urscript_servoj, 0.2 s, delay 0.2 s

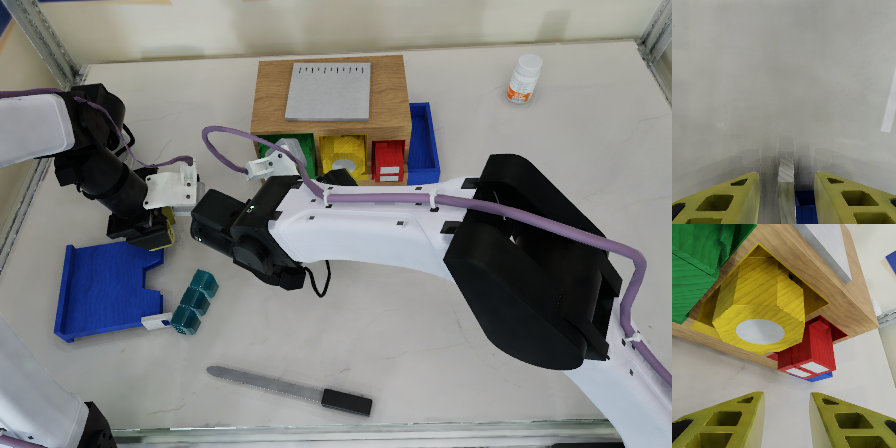R joints 62 135 106 -55 68 34, 356 31 100, 83 -40 -38, -1 -70 71, 21. L joints 5 107 69 -50 14 88, 336 295 32, 4 -22 -97, -99 -13 -1, 26. Camera -41 14 619, 54 4 -84, -1 -100 -5
servoj([1.0855, 2.3628, 1.8421, -0.9580, 1.1795, 0.5928]) # right
rq_move(198) # right
servoj([0.0877, 1.8671, 1.1991, -0.8749, 0.2359, 1.5429]) # left
rq_move(184) # left

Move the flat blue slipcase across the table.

rq_move(199) # right
servoj([0.0825, 1.8743, 1.1803, -0.8425, 0.2352, 1.5142]) # left
